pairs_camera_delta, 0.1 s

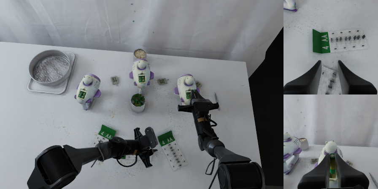R 223 -6 937, -8 -80 59, 100 -6 6, 12. L 48 225 956, 62 17 77, 31 85 -43, 32. Camera 1003, 2 -46 -89

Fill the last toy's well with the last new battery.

R: position x=+0 y=+12 z=+14 rotation rx=-0.9 ry=+0.1 rz=+0.0 grip=-12 | L: position x=+0 y=+0 z=+0 grip=+1
